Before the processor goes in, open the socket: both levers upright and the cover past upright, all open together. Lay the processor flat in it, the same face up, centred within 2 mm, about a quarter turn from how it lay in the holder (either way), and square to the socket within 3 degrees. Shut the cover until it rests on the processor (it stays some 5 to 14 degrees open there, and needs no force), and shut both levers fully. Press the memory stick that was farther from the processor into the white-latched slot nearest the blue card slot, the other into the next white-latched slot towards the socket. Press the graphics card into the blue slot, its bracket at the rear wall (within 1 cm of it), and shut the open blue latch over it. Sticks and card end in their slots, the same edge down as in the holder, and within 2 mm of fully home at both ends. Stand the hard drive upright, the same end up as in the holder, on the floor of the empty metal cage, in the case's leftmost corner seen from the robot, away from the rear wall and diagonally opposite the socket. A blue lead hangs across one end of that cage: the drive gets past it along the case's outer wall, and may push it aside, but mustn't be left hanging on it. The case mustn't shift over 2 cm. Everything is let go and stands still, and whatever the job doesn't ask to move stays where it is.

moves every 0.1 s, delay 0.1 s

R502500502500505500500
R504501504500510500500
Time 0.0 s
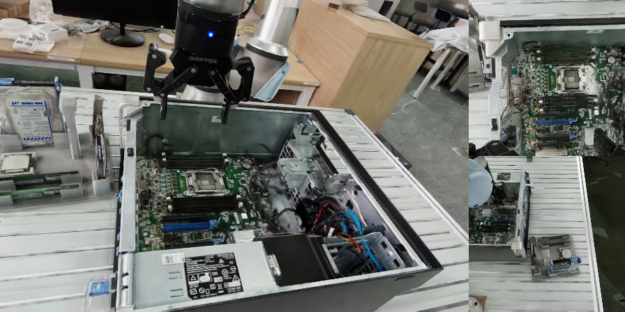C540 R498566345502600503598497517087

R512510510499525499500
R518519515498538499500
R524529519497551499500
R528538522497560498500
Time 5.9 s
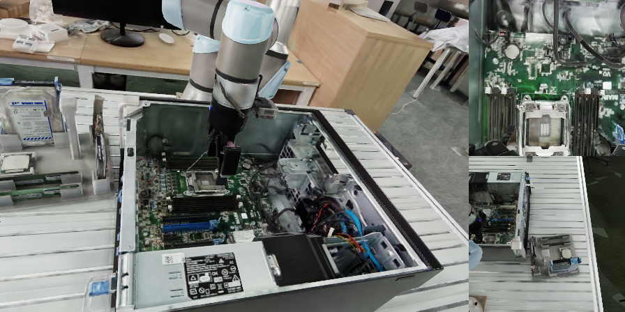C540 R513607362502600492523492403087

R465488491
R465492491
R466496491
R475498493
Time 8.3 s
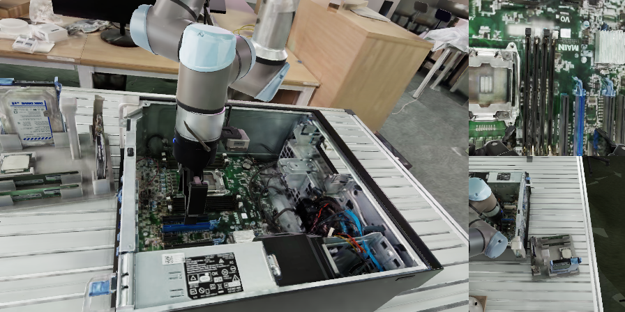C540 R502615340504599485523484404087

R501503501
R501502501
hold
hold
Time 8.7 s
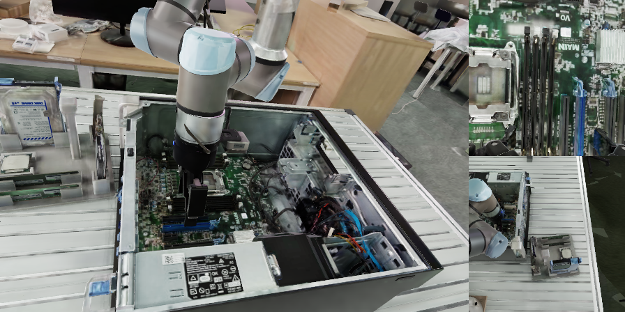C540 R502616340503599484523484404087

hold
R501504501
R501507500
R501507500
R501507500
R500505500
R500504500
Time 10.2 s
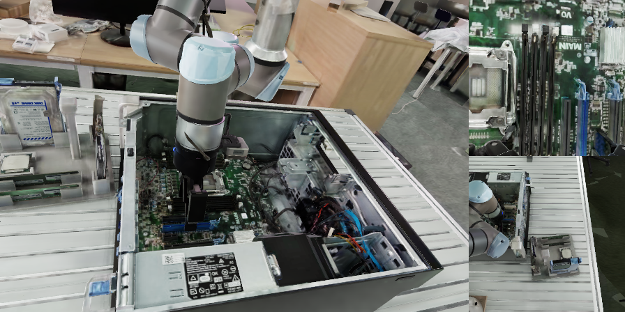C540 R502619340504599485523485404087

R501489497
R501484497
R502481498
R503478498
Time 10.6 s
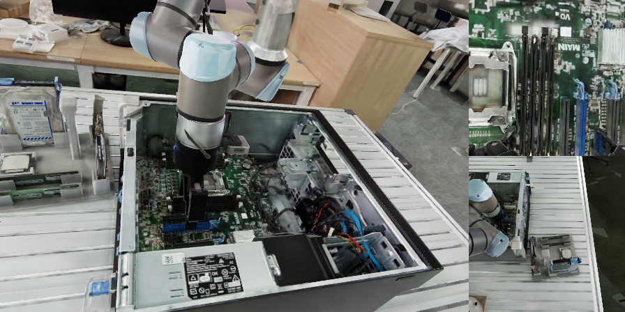C540 R503617340504599486523485404087

R505477498
R506477499
R507477499
R508477500
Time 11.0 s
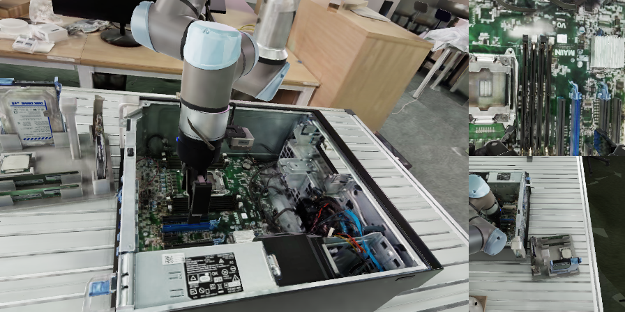C540 R503612340504599486523485404087

R503484500
R496490500
R486501498
R476510496
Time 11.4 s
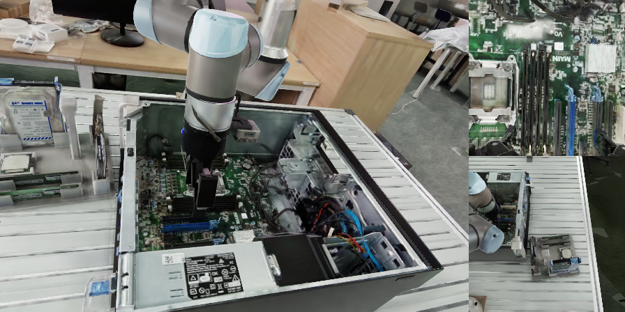C540 R504609341504599485523485404087

R480512492
R487512488
R498505490
R506498493
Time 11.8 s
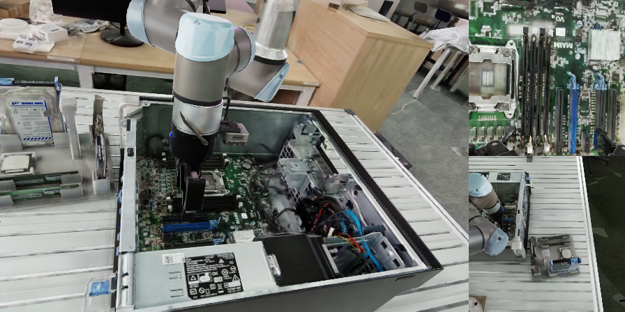C540 R500611339504599485523484404087

R513486497
R518477501
R524470504
R528466506
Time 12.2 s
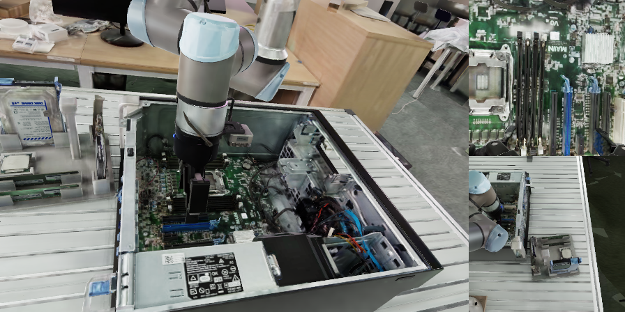C540 R503609338504599485523484404087

R534468508
R538470509
R541475510
R544480511
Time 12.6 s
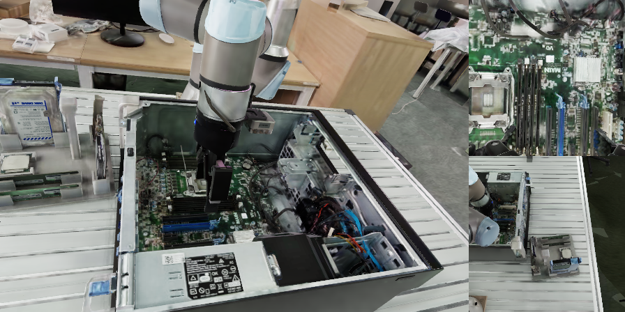C540 R510602340504599485523484404087

R541486510
R537490509
R527494507
R517496504
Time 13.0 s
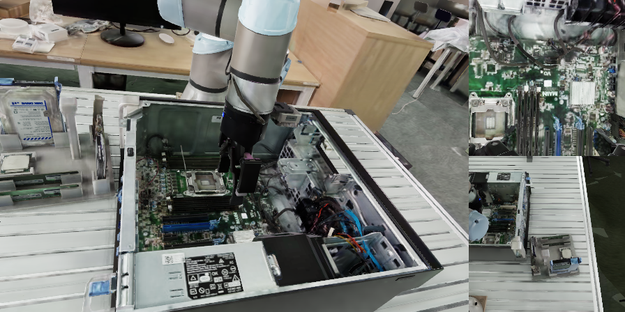C540 R520598342504599485523484404087

R509497502
R505498501
R502498500
hold
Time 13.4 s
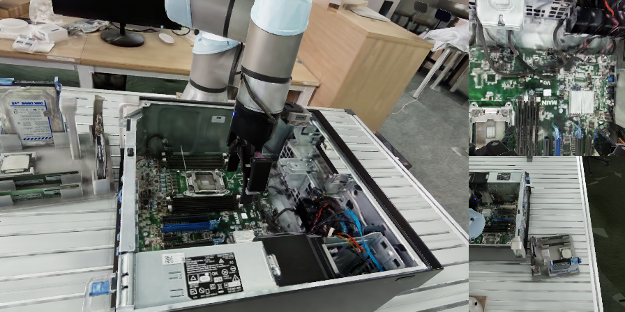C540 R523598343504599485523484404087

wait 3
R492498498
R484498496
R472499498
R463500500501500500500
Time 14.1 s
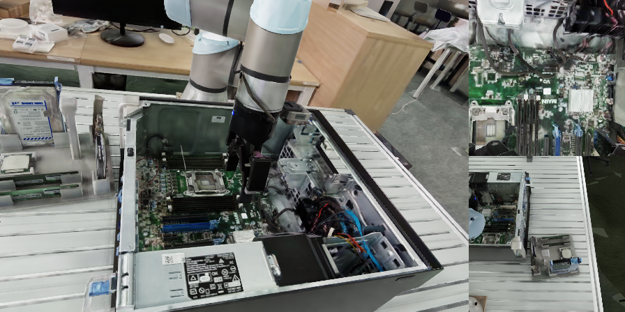C540 R522597343504599485523484404087

R461506519503500500500
R461512538504500501500
R465522550505500501500
R469531556505500501500
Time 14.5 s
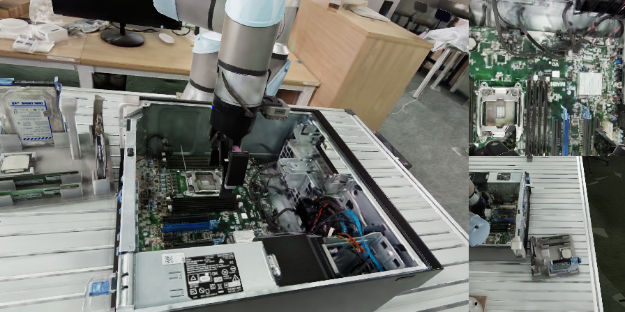C540 R513598346503599486523486404087

R478542546504500501500
R485551534503500501500
R491548521
R495544513
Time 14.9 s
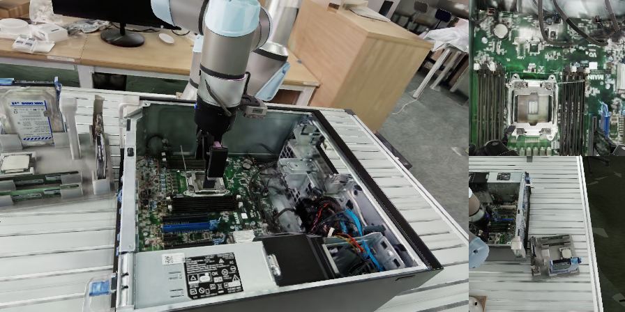C540 R507605356502599489523489403087

R498531507
R499520504
R500512503
R500506502
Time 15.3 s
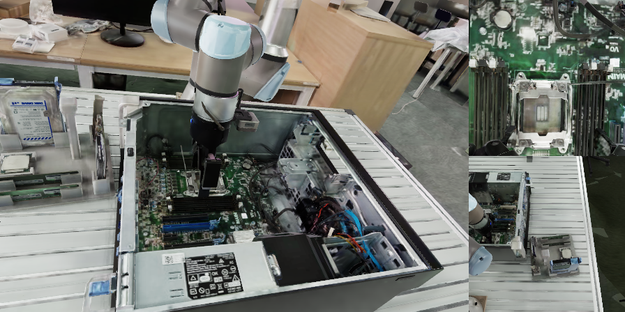C540 R506615359502599490523490403087

R500504501
R500502501
R500502501
hold
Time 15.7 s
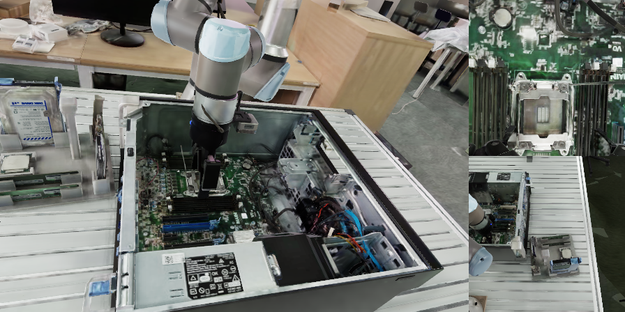C540 R506616359502600490523490403087

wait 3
R499504501
R499507501
R499507501
R500506500
R500505500
R500504500
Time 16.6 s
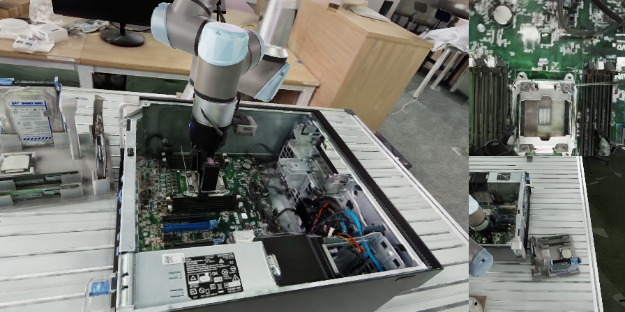C540 R506617360502600490523490403087

R500503499
R501502497
R501501496
R501500495
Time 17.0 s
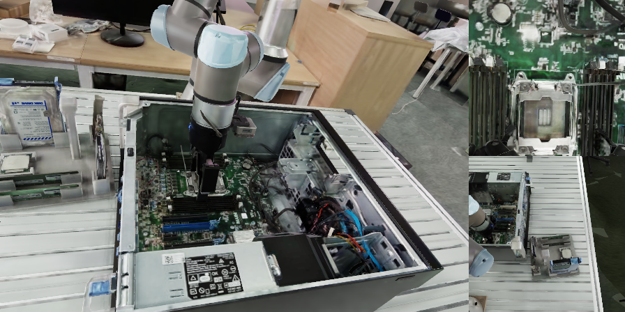C540 R506618359502600491523490403087

R501499495
R501498496
R501496497
R501494497
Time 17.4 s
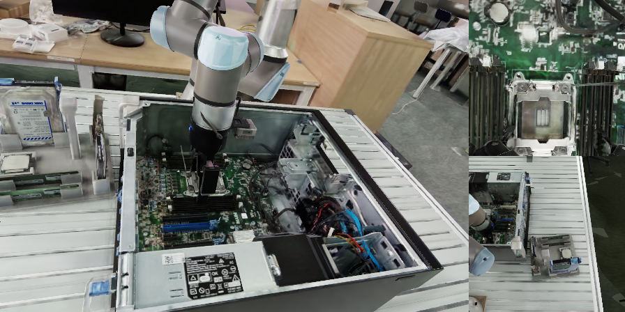C540 R506619359502600491523491403087

R501490497
R502487498
R503483498
R505481498
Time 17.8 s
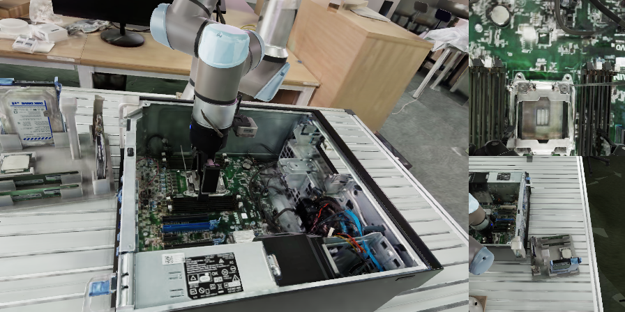C540 R507617359502600491523491403087

R507479499
R509478500
R510478500
R512479500
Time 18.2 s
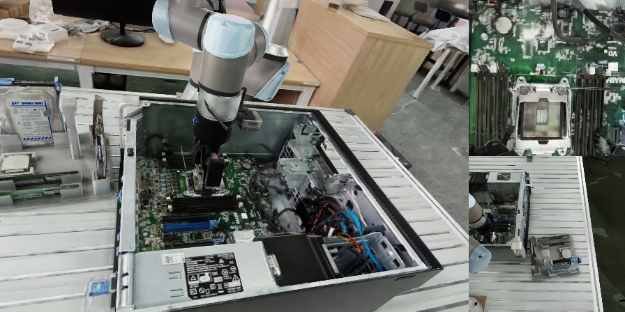C540 R508613359502600491523491403087

R502484500
R492489500
R480498497
R471506495
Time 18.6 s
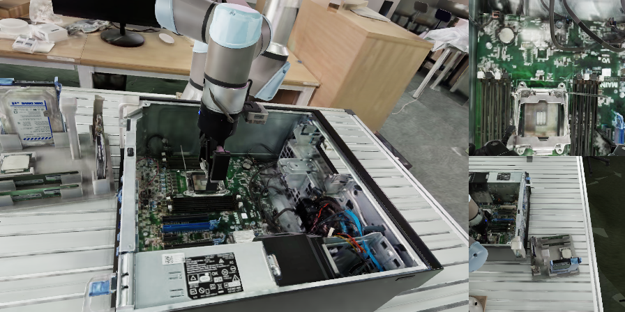C540 R509609360502600491523491403087

R477509488
R486509482
R500503486
R511495490
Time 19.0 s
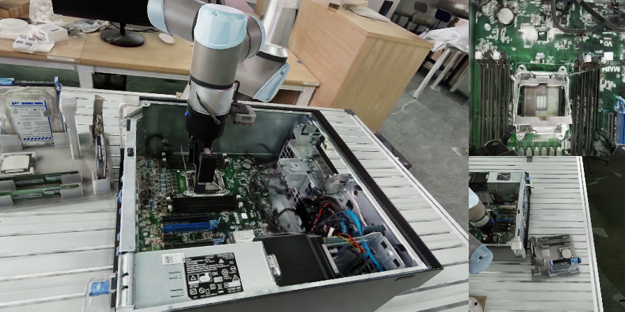C540 R504611358502600491523491403087

R521487497
R527481502
R530479505
R533480507
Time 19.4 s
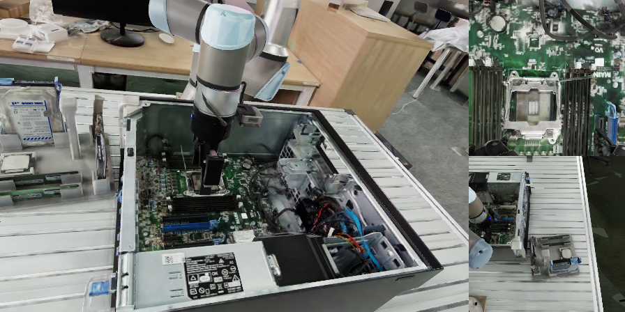C540 R507610356502600491523490403087

R534484507
R535489508
R536493508
R537496509
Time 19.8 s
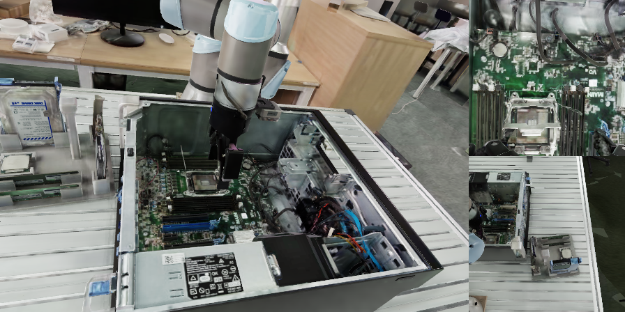C540 R515605358502600491523490403087

R529498507
R520499505
R512499503
R506499502
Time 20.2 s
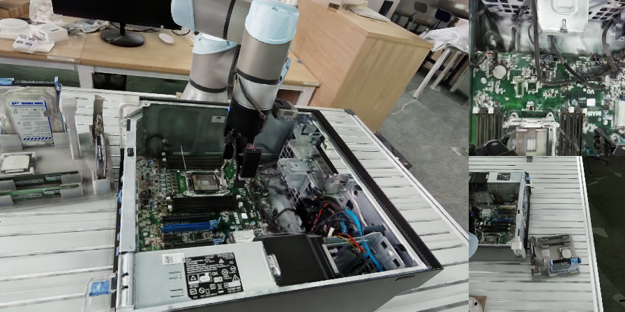C540 R523605360502600491523490403087

R503499501
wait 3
R498491500
R496483500
R493463499
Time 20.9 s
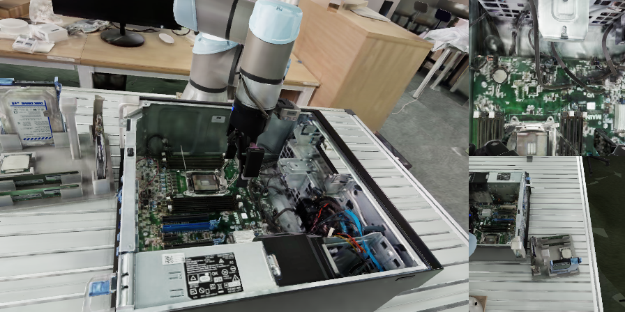C540 R524604360502600491523490403087

R490446498
R481430498500504499469
R473420498501508499469
R453421498501517499469
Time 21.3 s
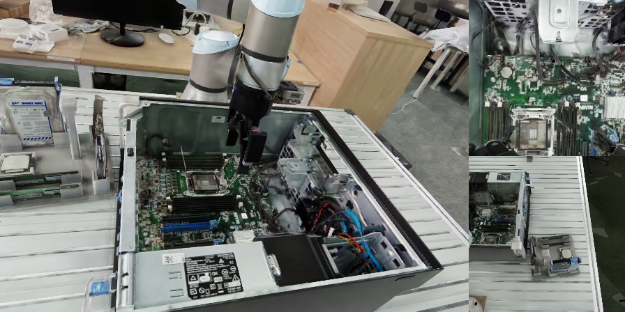C540 R521593360502600491523491403087

R435426498502524499490
R418438498502532499478
R405450499502537499492
R396462499502540499500
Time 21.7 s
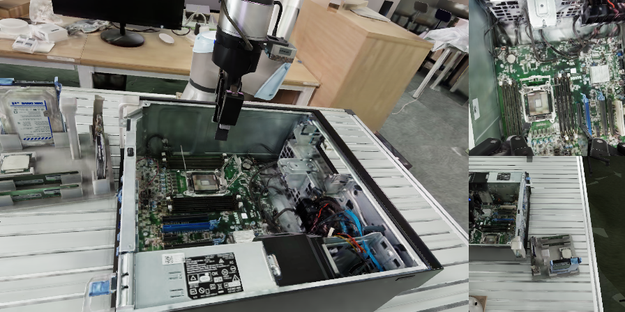C540 R507576359501600492505492400056

R391471499502542499500
R387480498503543499500
R385486498503544498500
R385492498503544498500
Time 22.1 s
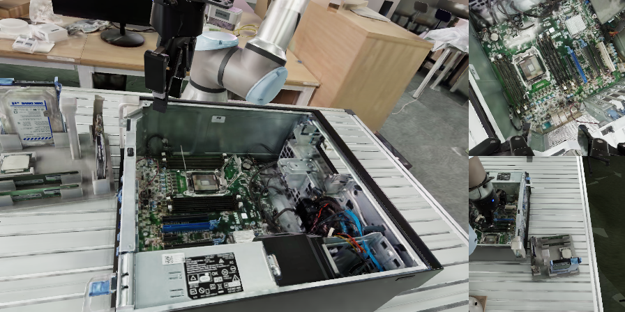C540 R482568359500600494471494404056

R385496498503544498500
R388503499503544499500
R390509499503543499500
R395519499502541499500
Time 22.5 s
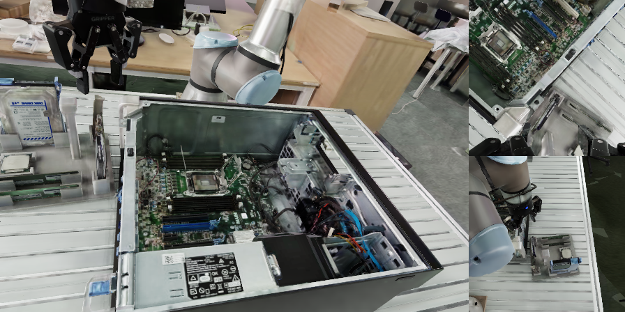C540 R459567358500600496442497418056

R399527498502539499500
R410540499502534499500
R419551499502531499500
R435562499502524499500
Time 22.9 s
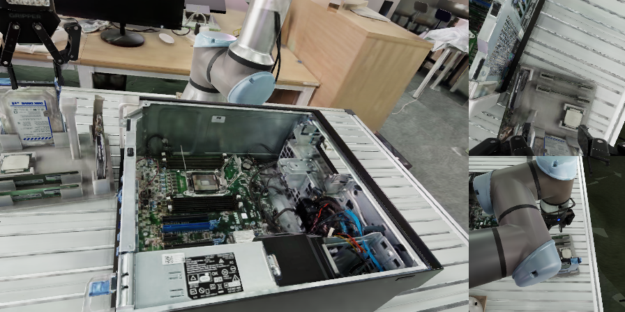C540 R434572358500600498418499442056

R449571499501519500500
R465566500501513500500
R479559501500508500500
R488541501500505500500
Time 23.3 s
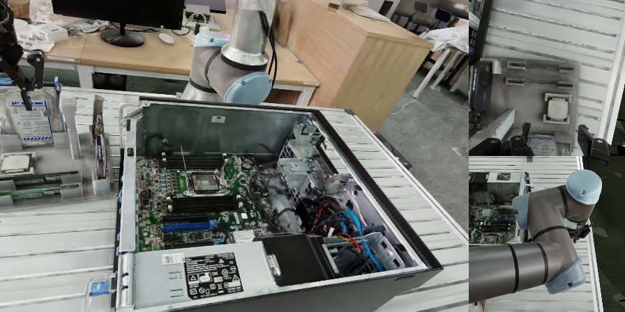C540 R419586357500600500409500459056

R494526501
R497515500
R498508500
R499504500
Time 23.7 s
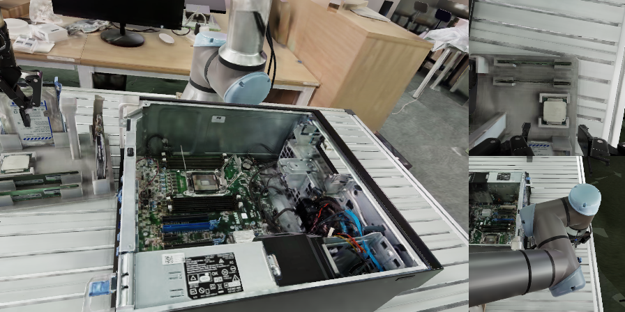C540 R416596358500600500407500463056

R499502500
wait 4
R498507500
R498514500
R496529500
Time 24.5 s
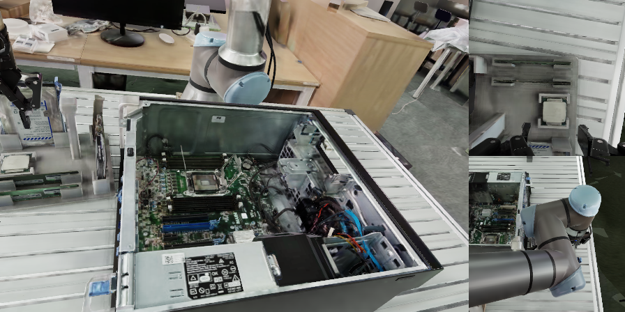C540 R416597358500600500407500463056

R496542500
R496552500
R497557500
R498552500
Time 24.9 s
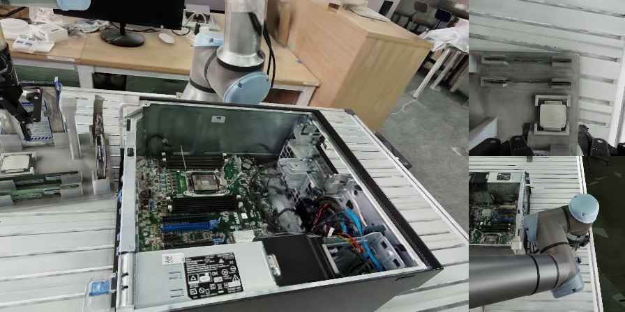C540 R415606357500600500407500463056

R499544500
R500532500
R501523500
R501514500
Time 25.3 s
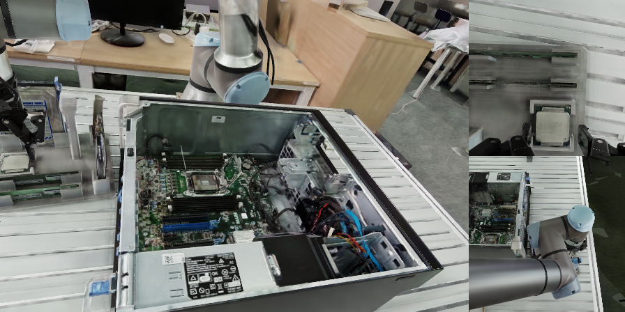C540 R415616357500600500407500463056

R501508500
R501504500500500500460
R500502500500500500460
R500501500500500500460
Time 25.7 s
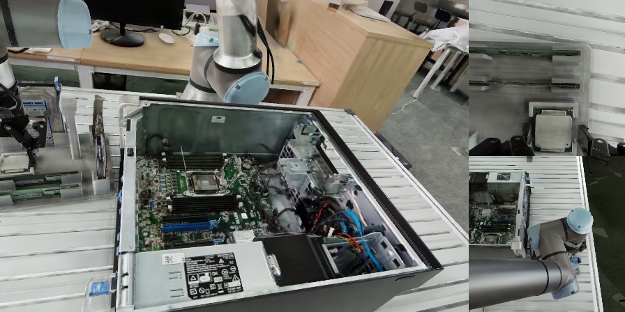C540 R415619357500600500407500463056

hold
R500500500500500500460
R500500500500500500460
R500500500500500500460
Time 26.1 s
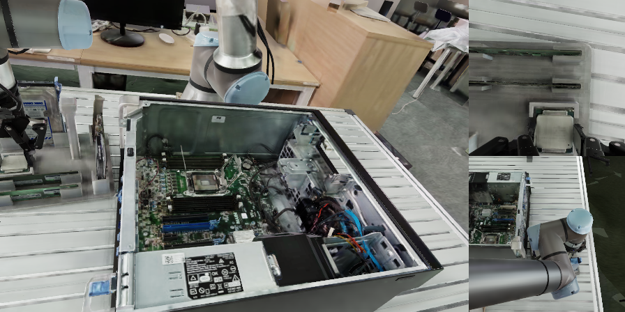C540 R415620357500600500407500463044

R500500500500500500460
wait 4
R501490500
R501480500
R501470500
R499461500
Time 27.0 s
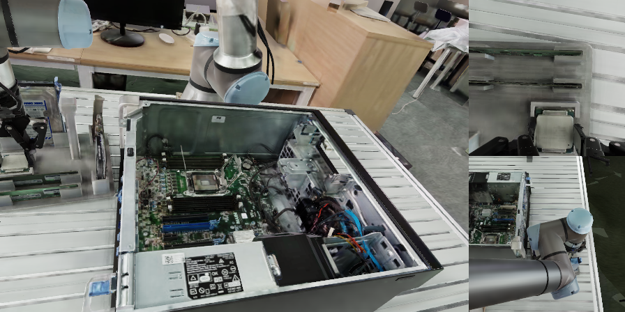C540 R415618358500600500407500463044

R499468500
R499476500
R500485500
R500491499
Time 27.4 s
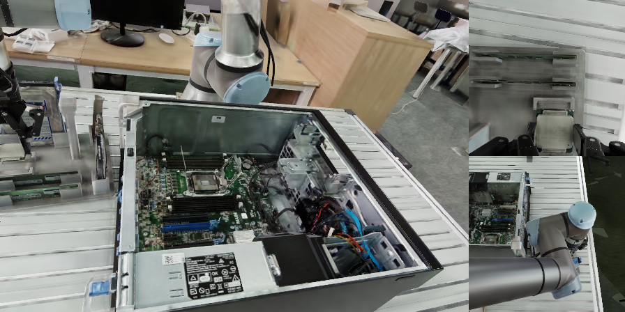C540 R415611358500600500407500463044

R499494499
R499496499
R499497499
R500497500
